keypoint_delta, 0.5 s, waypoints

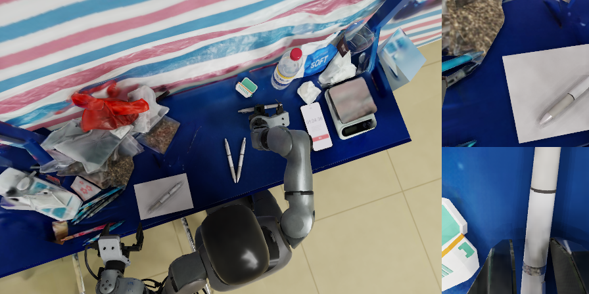R 125 1165 257, 5 75 66, 16 65 -75, 17. L -261 998 -104, 2 58 81, 100 -6 1, 82. Camera 1182, 0 99 11, 100 0 0

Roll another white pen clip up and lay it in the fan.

R501504496501511488496492510 L500500500500500500500500500
